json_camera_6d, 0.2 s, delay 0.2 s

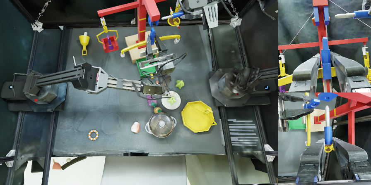R 147 -270 551, -57 -4 82, -25 -94 -22, 14. L 51 -217 631, -23 -94 -26, 96 -27 11, 17. Camera 828, 0 -29 -96
{"right": {"position": [0.147, -0.270, 0.551], "rotation": [-0.782, 0.333, -0.526, -0.251, -0.942, -0.224], "gripper": 0.014}, "left": {"position": [0.051, -0.217, 0.631], "rotation": [0.173, 0.218, -0.960, 0.957, -0.270, 0.111], "gripper": 0.017}}

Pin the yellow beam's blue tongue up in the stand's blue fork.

{"right": {"position": [0.147, -0.271, 0.551], "rotation": [-0.781, 0.333, -0.527, -0.250, -0.942, -0.225], "gripper": 0.000}, "left": {"position": [0.051, -0.222, 0.614], "rotation": [0.142, 0.240, -0.960, 0.959, -0.273, 0.073], "gripper": 0.000}}
